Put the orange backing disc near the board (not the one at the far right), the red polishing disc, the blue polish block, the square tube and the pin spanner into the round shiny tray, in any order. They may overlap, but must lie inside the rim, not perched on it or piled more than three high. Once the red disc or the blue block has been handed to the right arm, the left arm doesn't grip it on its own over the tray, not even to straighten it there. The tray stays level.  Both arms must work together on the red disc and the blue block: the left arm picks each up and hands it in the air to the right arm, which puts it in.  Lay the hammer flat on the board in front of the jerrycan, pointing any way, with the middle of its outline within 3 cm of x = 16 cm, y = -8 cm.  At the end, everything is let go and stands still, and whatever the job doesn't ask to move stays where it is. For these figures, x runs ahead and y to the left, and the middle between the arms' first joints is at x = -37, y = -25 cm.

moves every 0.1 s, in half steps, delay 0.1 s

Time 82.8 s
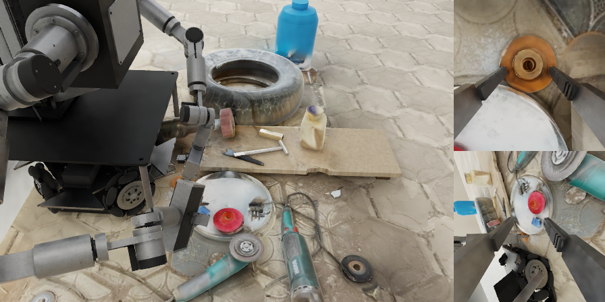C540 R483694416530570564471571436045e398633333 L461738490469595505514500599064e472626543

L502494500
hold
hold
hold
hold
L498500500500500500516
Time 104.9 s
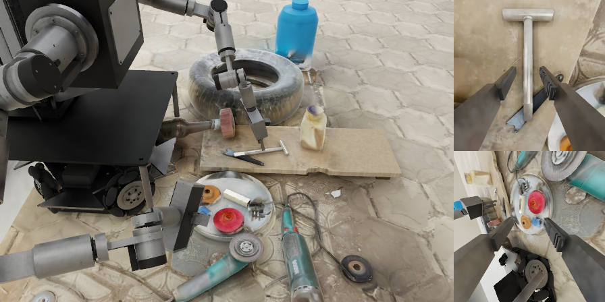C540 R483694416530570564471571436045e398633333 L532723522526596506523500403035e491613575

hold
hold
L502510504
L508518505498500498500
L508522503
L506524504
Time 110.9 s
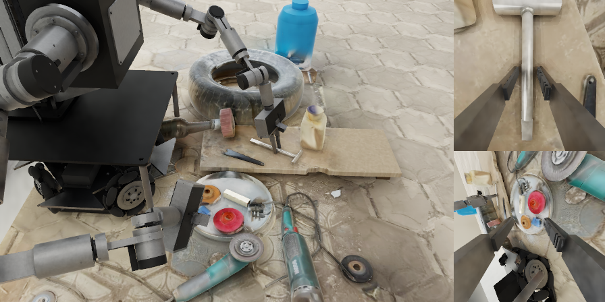C540 R483694416530570564471571436045e398633333 L548730524523596485448500415028e489621583

L494450504
L494438506
L499450508500500500516
L498464506500500500516
L498482502500500500507
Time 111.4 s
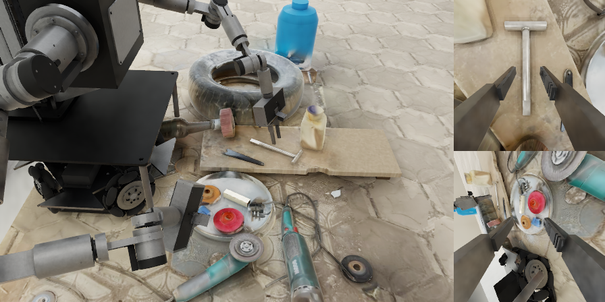C540 R483694416530570564471571436045e398633333 L546717525523596485448499415040e491614589

L500496500
hold
hold
L488506501e498506500
L458522497504500504500e492518505
L423536493506500506500e486534503
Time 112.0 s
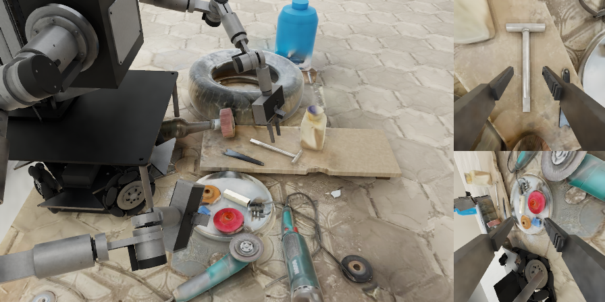C540 R483694416530570564471571436045e398633333 L545716525523596485448500415044e491614591

L399540485506498504500e479546509
L394532479504496500500e475552512
L400520473498496496500e471552514
L414508472494494494500e473546514
L434498474494494494500e477536510
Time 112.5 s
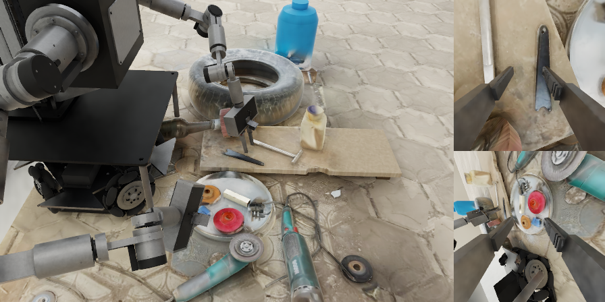C540 R483694416530570564471571436045e398633333 L519724519524596488451501413044e486625593

L461496483496496496500e484522503
L486500495e494508502
hold
hold
hold
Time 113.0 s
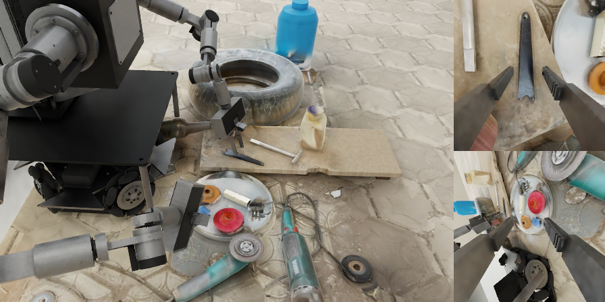C540 R483694416530570564471571436045e398633333 L511723516526596486453499412044e483630594

hold
L502502500
L504506502
L504508502
L502508500
L500504500
L502504500
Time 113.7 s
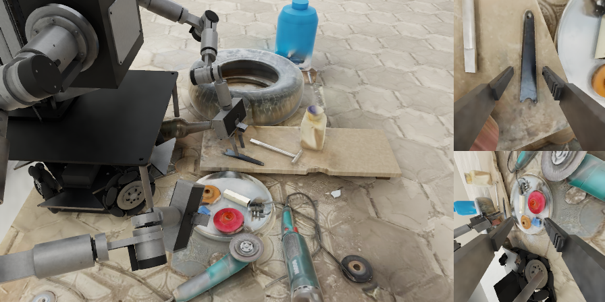C540 R483694416530570564471571436045e398633333 L512725517526596486454500411044e482630594

L504506500
L504506500
L502508500
L500506500
L502504500
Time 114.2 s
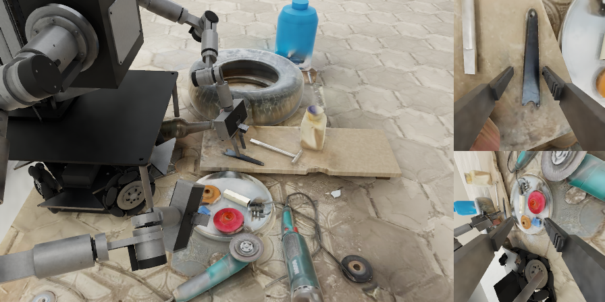C540 R483694416530570564471571436045e398633333 L513726517526596486454500411044e482631594

L504506498
L502508498
L502508498
L500504500
L500504498
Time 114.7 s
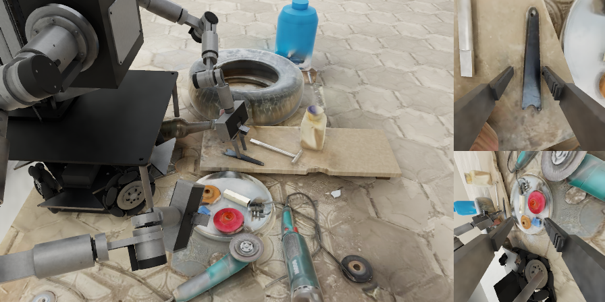C540 R483694416530570564471571436045e398633333 L514728517526596486454500411044e482631594

L502506498
L502508498
L502508498
L502504500
L500502500
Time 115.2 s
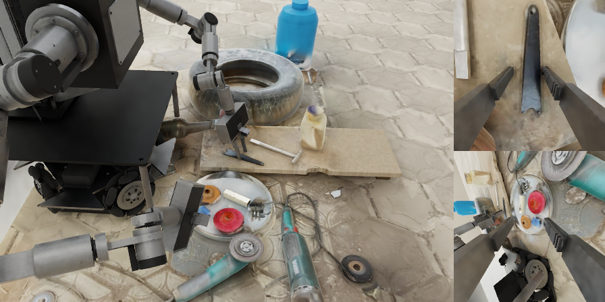C540 R483694416530570564471571436045e398633333 L515730517526596486454500411044e482632593

L500502500
L500504500
hold
hold
L500502500
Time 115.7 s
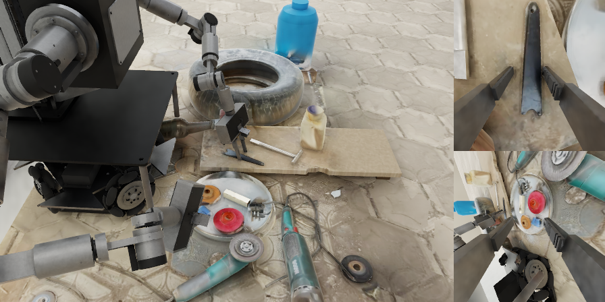C540 R483694416530570564471571436045e398633333 L515730517526596486454500411044e482632593

hold
L500502500
L500504500
hold
hold
hold
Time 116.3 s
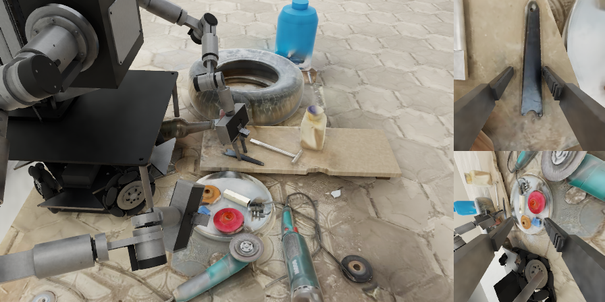C540 R483694416530570564471571436045e398633333 L515731517526596486454500411044e481632593

L500498500
L500496502
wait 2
L500498500
L498500500500500500460
L500500500500500500460
L500500500500500500467
L500500500500500500473
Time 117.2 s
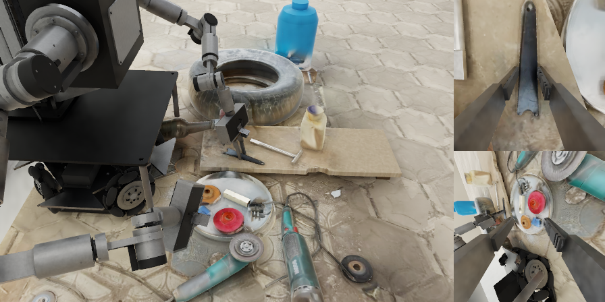C540 R483694416530570564471571436045e398633333 L514731516526596486454500411028e482632592

L500500500500500500473
L500500500500500500473
L499484488
L498466476
L497448462
L497436456
L500448464
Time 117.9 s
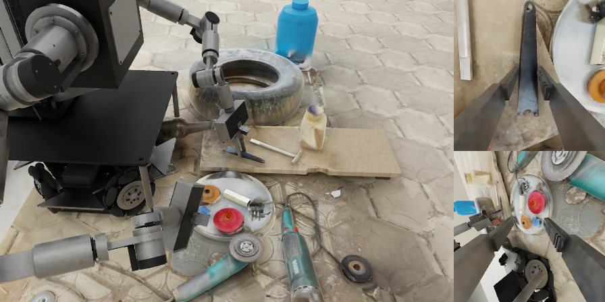C540 R483694416530570564471571436045e398633333 L514723511526596487454500411028e484629589

L500464474
L499482486
L500496498
hold
hold
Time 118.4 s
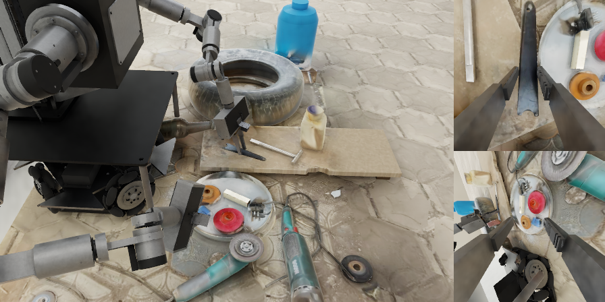C540 R483694416530570564471571436045e398633333 L513716506526596486454500411028e485627584

hold
L501506492e497504490
L502520474e492512470
L503534454e484520447
L498546438e475526430
L493550428e468528420
L489546427e462526418
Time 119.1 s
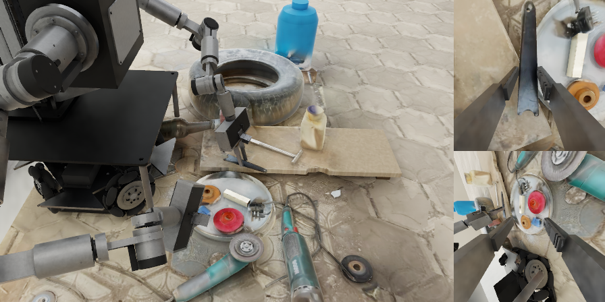C540 R483694416530570564471571436045e398633333 L514724496526596487454500411028e482630574

L487536435e461522427
L486526449500502500490e466516442
L492516468e480508465
L495506486e491502487
hold
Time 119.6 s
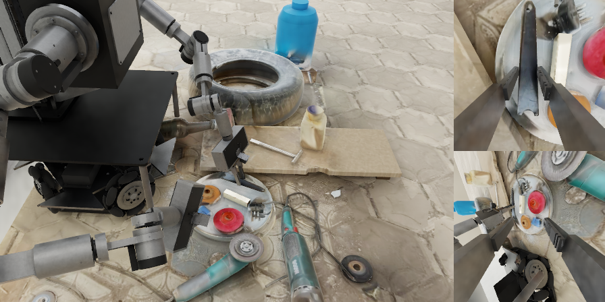C540 R483694416530570564471571436045e398633333 L512732483526596486454500411028e474635558

hold
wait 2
L498510498
L498520496
L498524494
L495524492
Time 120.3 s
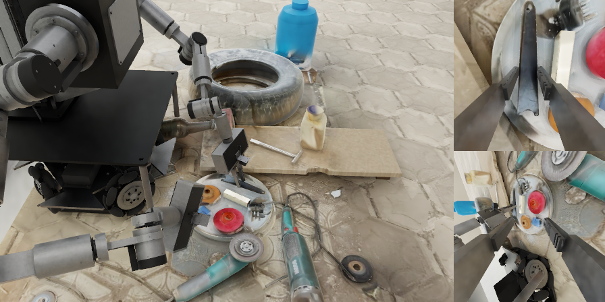C540 R483694416530570564471571436045e398633333 L512734483526596487454500411028e473636557

L494524494
L496524494498502500490
L498514496498502500514
L498502498500500500513
L500500500500500500510
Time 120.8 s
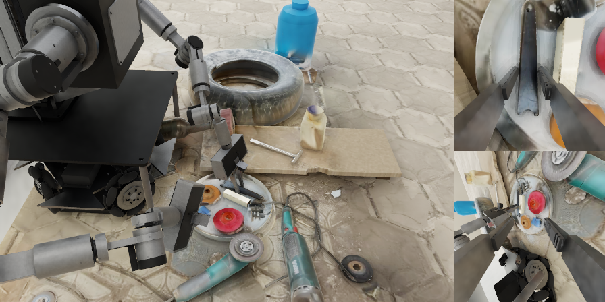C540 R483694416530570564471571436045e398633333 L511740482526595486453500412035e470638554

hold
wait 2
L496482502
L494466502
L494444506
L491428509
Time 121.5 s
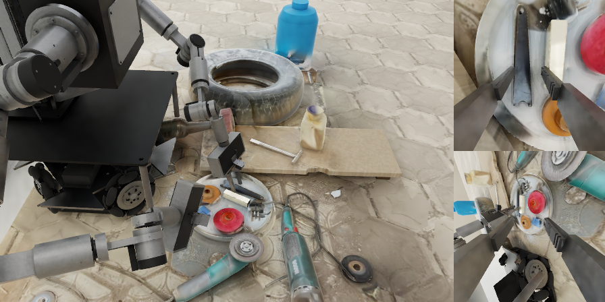C540 R483694416530570564471571436045e398633333 L509734481525596485452499412040e472636557

L493426511
L493428509
L494448506
L496466504
L498482502
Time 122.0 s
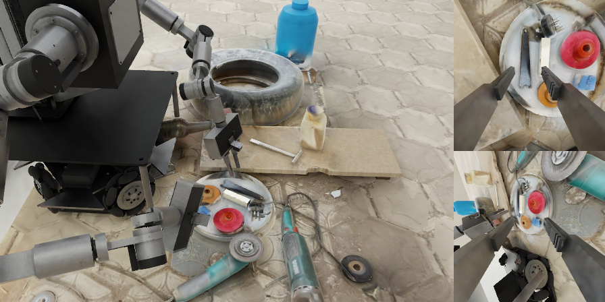C540 R483694416530570564471571436045e398633333 L507717482526595485452499412040e479632563

L502496500
hold
hold
hold
hold
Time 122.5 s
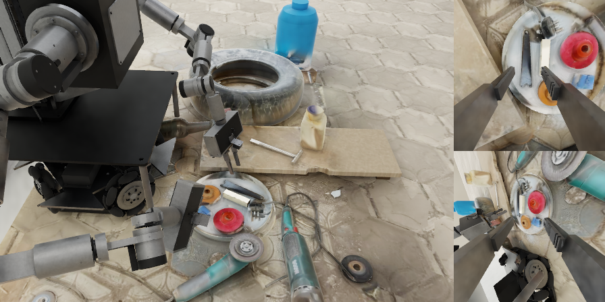C540 R483694416530570564471571436045e398633333 L507716483526595485452499412040e479631563

hold
hold
hold
hold
hold
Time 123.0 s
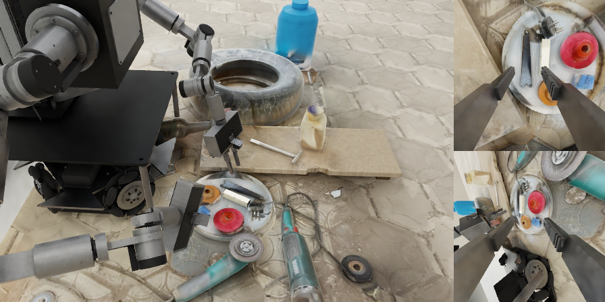C540 R483694416530570564471571436045e398633333 L507716483526595485452499412040e479631563

hold
hold
hold
hold
hold
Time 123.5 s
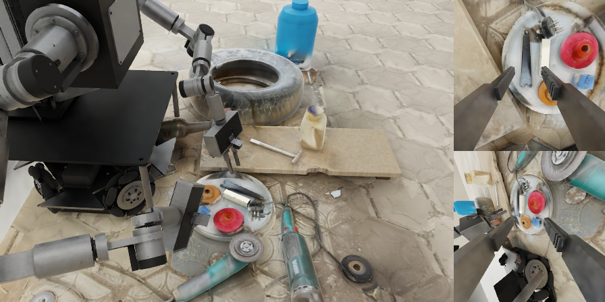C540 R483694416530570564471571436045e398633333 L507716483526595485452499412040e479631563

done
